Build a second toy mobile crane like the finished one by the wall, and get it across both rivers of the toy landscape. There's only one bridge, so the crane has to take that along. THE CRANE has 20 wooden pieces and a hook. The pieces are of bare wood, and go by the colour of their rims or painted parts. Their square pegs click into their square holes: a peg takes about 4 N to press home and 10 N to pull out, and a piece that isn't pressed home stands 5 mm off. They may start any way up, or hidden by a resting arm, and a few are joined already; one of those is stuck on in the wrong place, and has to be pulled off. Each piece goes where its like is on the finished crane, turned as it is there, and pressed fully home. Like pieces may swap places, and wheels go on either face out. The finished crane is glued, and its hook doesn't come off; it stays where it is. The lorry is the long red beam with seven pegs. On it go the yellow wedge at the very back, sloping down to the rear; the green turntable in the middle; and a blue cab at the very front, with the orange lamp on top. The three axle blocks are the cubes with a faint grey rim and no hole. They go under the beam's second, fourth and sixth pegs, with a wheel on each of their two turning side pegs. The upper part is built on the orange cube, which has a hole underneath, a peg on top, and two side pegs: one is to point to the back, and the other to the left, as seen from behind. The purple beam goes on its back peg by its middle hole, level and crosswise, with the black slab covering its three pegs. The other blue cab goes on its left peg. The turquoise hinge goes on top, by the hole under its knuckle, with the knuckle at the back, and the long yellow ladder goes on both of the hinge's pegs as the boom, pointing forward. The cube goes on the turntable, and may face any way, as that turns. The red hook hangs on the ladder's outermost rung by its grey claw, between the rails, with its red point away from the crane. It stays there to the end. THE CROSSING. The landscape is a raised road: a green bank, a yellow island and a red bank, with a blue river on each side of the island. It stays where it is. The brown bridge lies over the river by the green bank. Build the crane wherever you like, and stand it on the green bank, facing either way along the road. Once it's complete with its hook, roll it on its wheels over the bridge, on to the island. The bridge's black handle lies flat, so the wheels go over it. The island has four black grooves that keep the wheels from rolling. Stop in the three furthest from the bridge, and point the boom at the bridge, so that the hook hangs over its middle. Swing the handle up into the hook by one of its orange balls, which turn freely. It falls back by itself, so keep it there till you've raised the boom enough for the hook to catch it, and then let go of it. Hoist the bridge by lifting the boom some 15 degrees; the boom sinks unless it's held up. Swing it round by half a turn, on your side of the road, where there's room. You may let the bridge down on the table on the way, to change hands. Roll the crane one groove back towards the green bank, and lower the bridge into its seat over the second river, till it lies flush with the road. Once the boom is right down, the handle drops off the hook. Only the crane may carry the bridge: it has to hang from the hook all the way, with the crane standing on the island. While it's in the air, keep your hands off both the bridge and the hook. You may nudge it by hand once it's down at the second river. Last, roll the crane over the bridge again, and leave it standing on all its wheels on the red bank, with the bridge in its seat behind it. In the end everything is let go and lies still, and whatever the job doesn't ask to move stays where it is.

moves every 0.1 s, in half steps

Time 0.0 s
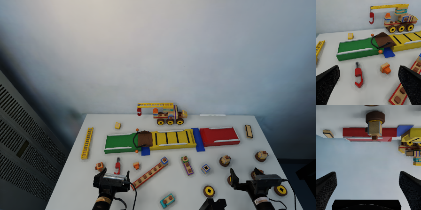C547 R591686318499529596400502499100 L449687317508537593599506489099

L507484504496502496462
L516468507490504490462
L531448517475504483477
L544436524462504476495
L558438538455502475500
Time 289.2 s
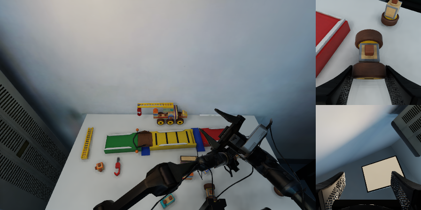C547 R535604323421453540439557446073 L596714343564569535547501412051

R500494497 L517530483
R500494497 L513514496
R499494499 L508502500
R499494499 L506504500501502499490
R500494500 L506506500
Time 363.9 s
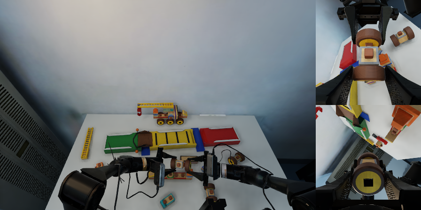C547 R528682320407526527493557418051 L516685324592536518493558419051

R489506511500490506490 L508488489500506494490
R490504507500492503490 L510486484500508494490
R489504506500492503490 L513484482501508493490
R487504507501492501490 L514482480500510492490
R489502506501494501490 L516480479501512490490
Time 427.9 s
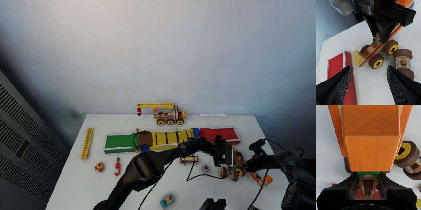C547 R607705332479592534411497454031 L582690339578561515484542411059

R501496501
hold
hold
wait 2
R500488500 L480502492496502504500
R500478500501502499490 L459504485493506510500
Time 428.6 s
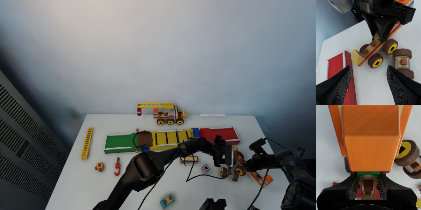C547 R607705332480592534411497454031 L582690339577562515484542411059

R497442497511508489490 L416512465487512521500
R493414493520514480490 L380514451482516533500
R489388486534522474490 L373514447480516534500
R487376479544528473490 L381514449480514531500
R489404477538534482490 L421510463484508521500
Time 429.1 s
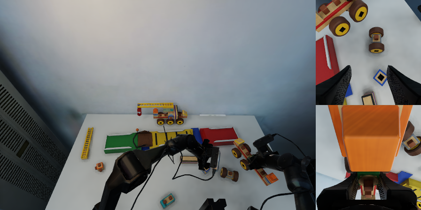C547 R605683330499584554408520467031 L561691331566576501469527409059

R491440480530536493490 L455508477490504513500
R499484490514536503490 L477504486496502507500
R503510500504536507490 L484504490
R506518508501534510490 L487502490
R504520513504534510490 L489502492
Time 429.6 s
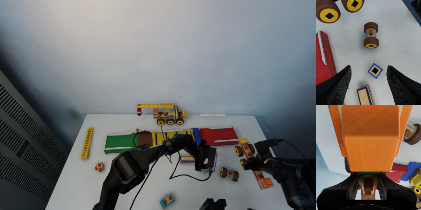C547 R603680326510582557402519491031 L558692330563577499468525409059

R501516518507532510490 L489502492
R499514521507532510490 L489502492
R494512525510528510490 L489502492
R492512528513526510490 L489502492
R487510530516524510490 L492502494
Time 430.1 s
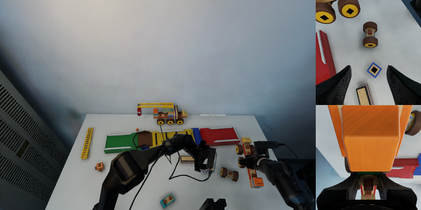C547 R602683329517580557402512513031 L557692329563578499468525409059

R483506531517522511490 L494502497
R476514533516520513490
R470522535513518513490
R465540535504516513490
R459552535499514510490
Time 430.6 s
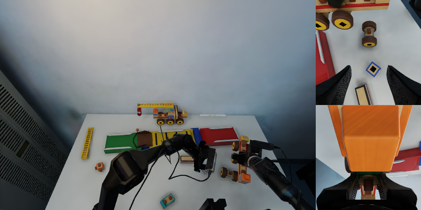C547 R598686333520578559404503528031 L557692329562578498467524409059

R462560530497510508490
R466562523497506506490
R477548514
R486536509
R492522506
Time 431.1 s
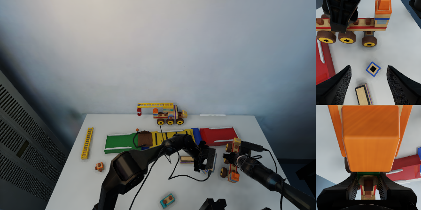C547 R592697337521580556406500535031 L556692329562578498467524409059

R494514503
R496510501
R496510501
R496510501
R496510501
R496510501
R496510501
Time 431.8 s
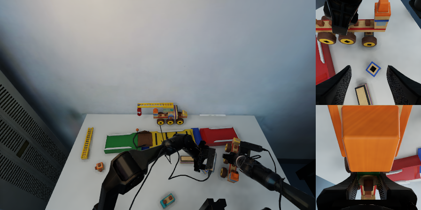C547 R592698338520580556406500534031 L556692329562578498467524409059

R497506500
R499504499
hold
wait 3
R500508503492500503490
R501514507484500507490
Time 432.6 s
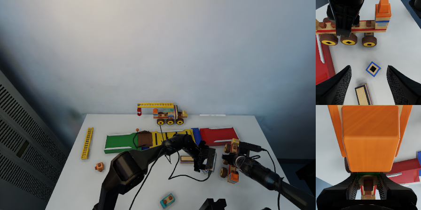C547 R592699337520582554406501533031 L556692329562578498467524409059

R501510507486500506490
R499506510487500507490
R499508510487500507490
R500510511486500509490
R500508508487502507490
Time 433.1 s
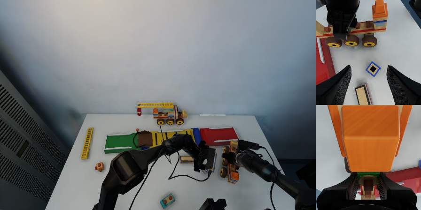C547 R592703338516588544405501532031 L556692329562578498467524409059

R499506507492502506490
R500506506494502506490
R501504504
R500500506
R497496506
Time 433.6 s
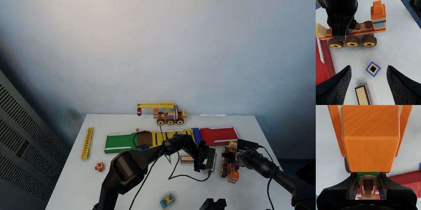C547 R592704338515590541405501532031 L556692329562578498467524409059

R499496504
R499496504
R497496506
R497496506
R499496504
R499496504
R499496504
R497496506
R499496504
R499496504
R499496504
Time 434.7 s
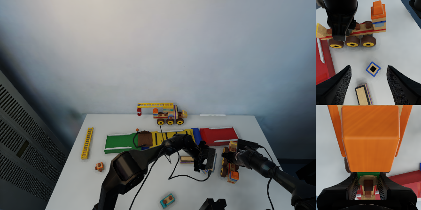C547 R592704338514590541405501532031 L556692329562578498467524409059

R499496504
R499496504
R499496504
R499496504
R499496504
R500498503
hold
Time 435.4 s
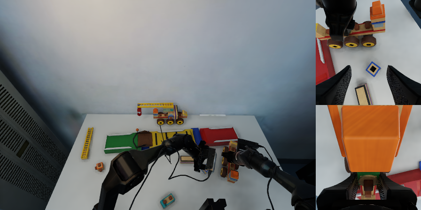C547 R592704339514590541405500533031 L556692329562578498467524409059

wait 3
R501498504
R504496507
R503498506
R501502504
hold
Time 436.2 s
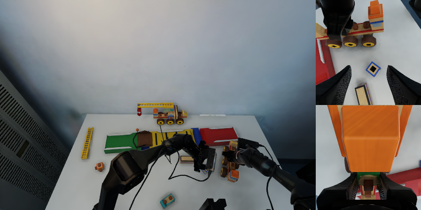C547 R593704340514590541406500533031 L556692329562578498467524409059

hold
hold
hold
R500502500
R500508500
R501508499
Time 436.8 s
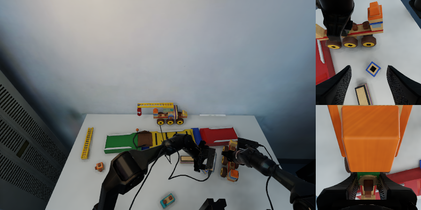C547 R592704340513590542405499532031 L556692329562578498467524409059

R503508497
R503510494
R504510493
R503510492
R504510490
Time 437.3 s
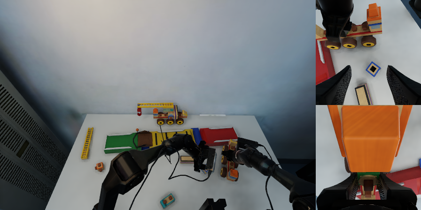C547 R592704341513590543405498532031 L556692329562578498467524409059

R504510490
R504510490
R503510489
R503510489
R503510489
R503510489
R503510489
R503510492
R503508492
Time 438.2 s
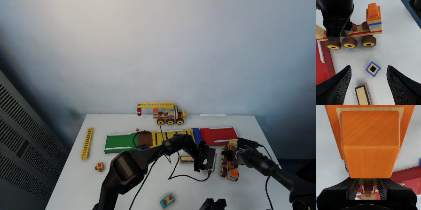C547 R592704341513589543406498533031 L556692329562578498467524409059

R503508492
R501508490
R503508492
R503508492
R501508490
R501508490
R503508492
R501508490
R501508490
R501508490
R501508490
R501508490
R503506492
R501506493
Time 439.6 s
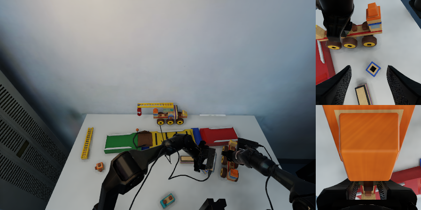C547 R592704341513589543406498533031 L556692329562578498467524409059

R501506493
R500500497499500499490
R499496501500500500490
R500490500
R500486500
R500486500
R501486501
R500488500506500500490
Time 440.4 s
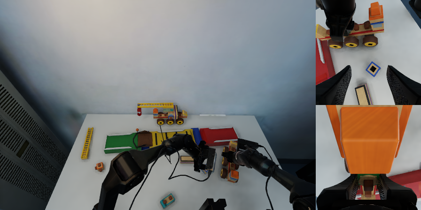C547 R593705339514590541405500532031 L556692329562578498467524409059

R500488497510500499490
R499488499510502499490
R499488507510500499490
R497488514508500500490
R496488516507500501490
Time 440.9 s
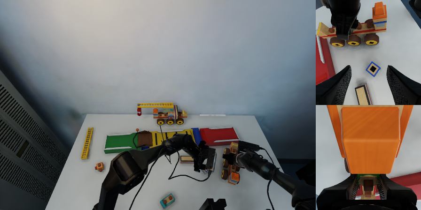C547 R594706337516589542406501534031 L556692329562578498467524409059

R496488513507500501490
R496488513507498501490
R496488513506498503490
R496488513506498503490
R493488513506498503490
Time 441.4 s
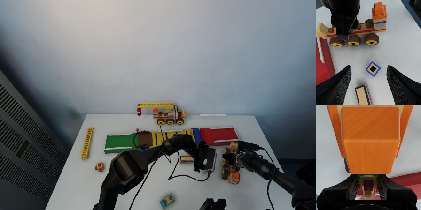C547 R594706338516589542406502533031 L556692329562578498467524409059

R494488511506500503490
R494488511506500503490
R494488511506500503490
R494488511506500503490
R494488511506500503490
R494488511
R496488510
R496490510
R496490510
R496490510
R497490508
R497490508
R497490508
R497492508
R497492508
R497492508
R497492508
R497492508
R497492508
R497494506
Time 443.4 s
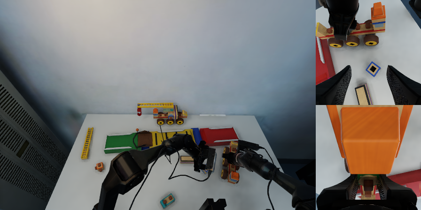C547 R593705339515589544405500533031 L556692329562578498467524409059

R499496504
hold
hold
R501506496
R503514492497500500490
R503514492
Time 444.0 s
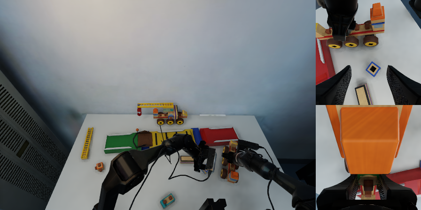C547 R593704339514588545405499532031 L556692329562578498467524409059

R506520486494502497490
R508524483493502496490
R507526482493502496490
R508524483493500496490
R508528480492498494490
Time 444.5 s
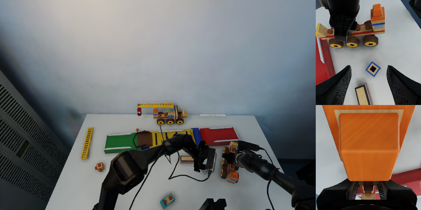C547 R593706339515588545406499534031 L556692329562578498467524409059

R508532477490498496490
R508532477489498494490
R508530477489500494490
R508528477489500494490
R510526476489500494490
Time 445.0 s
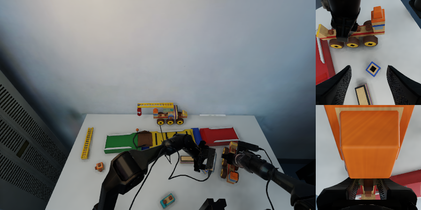C547 R593707339515588545406499534031 L556692329562578498467524409059

R508524477490500496490
R508522477490500496490
R508522477490500496490
R508522477490500496490
R508522477490500496490
R508522477490500496490
R508522477490500496490
R508522480490500496490
R508520480490500496490
R508520480492500497490
R507518484492500497490
R506514489494500497490
R503506494497500500490
R500500500500500500490
R499492501
R499482501
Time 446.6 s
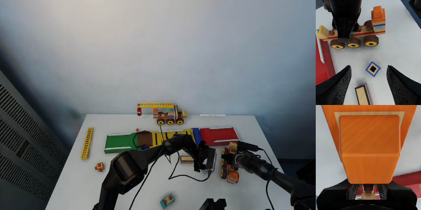C547 R593707338515588545406500533031 L556692329562578498467524409059

R500478503
R501474504
R500476506
R499478510
R499482510506500503490
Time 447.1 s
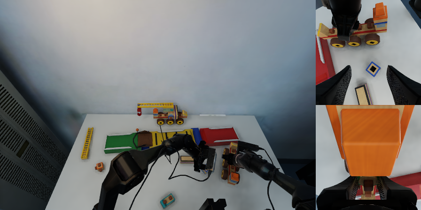C547 R593706337516589542406501533031 L556692329562578498467524409059

R497484511506500503490
R497484511507500501490
R500484511507502501490
R500484511507502501490
R500484511
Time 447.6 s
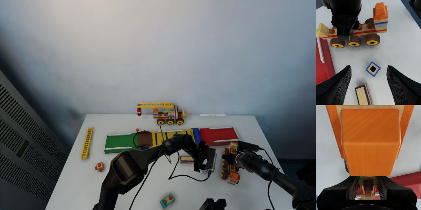C547 R593705337515589542406500533031 L556692329562578498467524409059

R500484511
R500486511
R500486511
R500484511
R500486511
R500486511
R500486511
R500486511
R499486510
R500486511
R499486510
R499488510
R499488510
R499488510
R499488510
R499488510
R499490510
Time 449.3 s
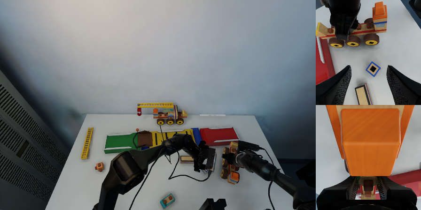C547 R593704338515589544406500533031 L556692329562578498467524409059

R499492507
R499496504
R499496504
R500496503
R500488503 L480504506499498504513
R499480501 L460506514500494508513
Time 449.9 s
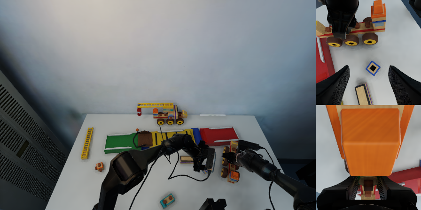C547 R593703339515588545406499533031 L555692329562579499468524408068

R499476501 L414514527501488518507
R500478497 L380520536503482525500
R497486497 L354524536501480530500
R496492499496498501490 L347524531501478533500
R468482516497480500490 L346524522500478534500
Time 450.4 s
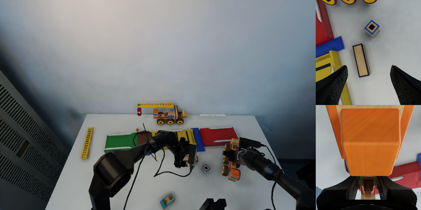C547 R592699340515588546405499532031 L529696336546589507476520405072

R439470533497462497490 L344524515500478534500
R401458545499442496490 L343524505497476534500
R376456551497428494490 L342524498497476534500
R359464546493420493490 L340522488497476534500
R352474539490418493490 L342522481497476534500
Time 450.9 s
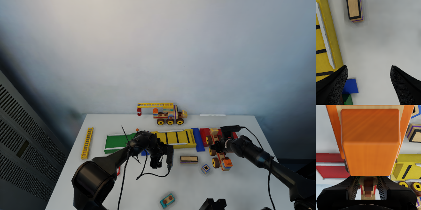C547 R570690350497588548401503488031 L495700336522597512489515402072

R346482524492418494490 L343526485494474537500
R343486516493418496490 L344530495492472540500
R340486505497416497490 L344534506489470542500
R339486498499416499490 L343534513486470545500
R339486483501418501490 L340534507483470548500
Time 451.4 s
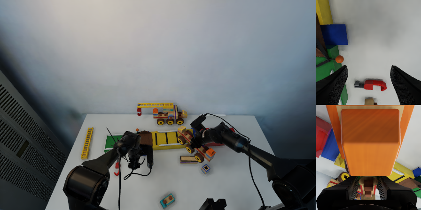C547 R538686354474589537425506434031 L463705337493599508507509401072

R339486475503418503490 L337534502480470548500
R343502465500422503490 L337526493480470548500
R349516459497424503490 L336520486480470548500
R358546452493428501490 L349514479480472545500
R367570447490432499490 L359510475480474542500
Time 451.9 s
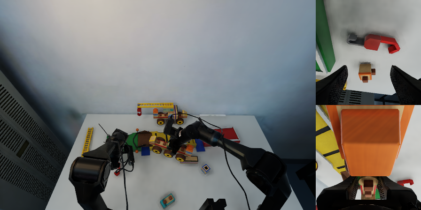C547 R507690348458589518471505404031 L431709336462592491527502404072

R387582447490442499490 L404506480485482530500
R405584448489450500490 L442504487489490517500
R439568462492468503490 L475502494494496508500
R467552479494482503490 L490502499
R486530492497494503490 L494502500
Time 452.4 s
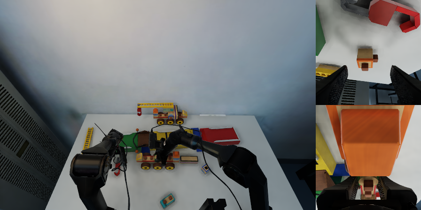C547 R493706340458591501499501400031 L421709334454587485533501406072

R492520497 L496502499
R494514494 L496502499
R497512492 L496504499
R500512492 L496504499
R500512492494500500490 L496504499
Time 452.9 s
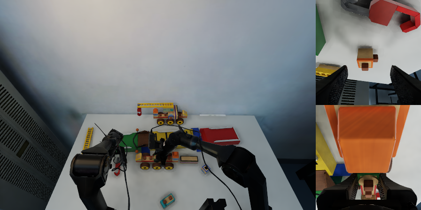C547 R492707340456590502499502400031 L421709334454587485533501406072

R500510492494500500490 L496504499
R500510492 L497504500
R500510492
R500510492
R501510493
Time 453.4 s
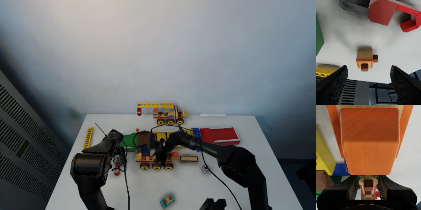C547 R492707340456590501499501400031 L421710333453587484533500406072

R501508493
R503508494
R503508494
R503508494
R503508494
R503508494
R503508494
R503508494
R503508494
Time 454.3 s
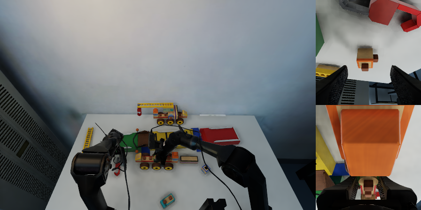C547 R491707340455589501499500400031 L421710334453587484533500406072

R503506494
R503506494
R503506494
R504506496
R504506496
R504506496
R504506496
R503506497
R503506497
R503504497499500499514 L497508500
R503504497499500499510 L496516499497498500500
R504502496499500499507 L492530500499496501500
R500494500 L486540500
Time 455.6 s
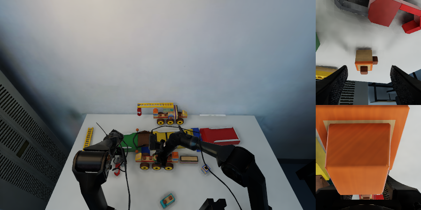C547 R492709339456590499499499400040 L420712333452586481534498406072

R503476503 L482544499
R508462503 L480544494
R511448503 L487532493
R511438506 L493522496
R511438508 L496514496
